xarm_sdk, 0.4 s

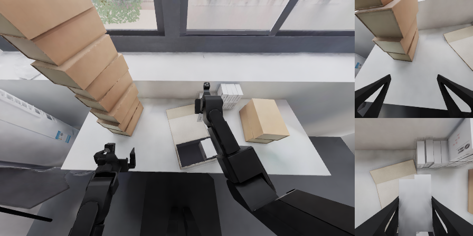R 558 -110 165, 48 -3 -88, -2 -100 2, 52. L 342 274 148, 82 10 -56, 2 -99 -16, 99. Base. Camera 216 23 650, 50 0 -86, 0 -100 0
right.set_servo_cartesian([558.1, -109.9, 164.5, 178.5, -28.8, -0.3])
right.set_gripper_position(443)
left.set_servo_cartesian([341.7, 274.3, 148.0, -164.5, -54.4, -11.6])
left.set_gripper_position(841)
base.move(0.0, 0.0, 0.0)

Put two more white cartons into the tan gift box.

right.set_servo_cartesian([474.2, -87.8, 165.8, 177.6, -29.5, 0.6])
right.set_gripper_position(395)
left.set_servo_cartesian([341.8, 274.3, 147.9, -164.5, -54.5, -11.6])
base.move(-0.2, -0.1, 0.0)
